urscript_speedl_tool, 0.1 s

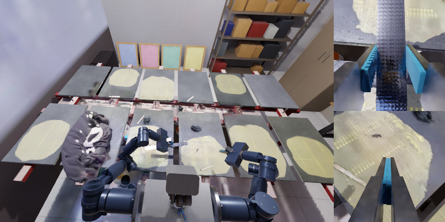R 412 897 371, -39 80 46, 64 -12 76, 0. L 67 956 442, 66 75 2, 4 0 -100, 28. Camera 1063, 2 77 64, 100 -2 0

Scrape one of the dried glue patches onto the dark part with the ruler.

speedl(in_tool([-0.014, 0.002, 0.005, -0.01, -0.05, 0.01]), a=5) # right
rq_move(255) # right
speedl(in_tool([-0.006, 0.009, 0.016, -0.05, -0.02, 0.01]), a=5) # left
rq_move(255) # left
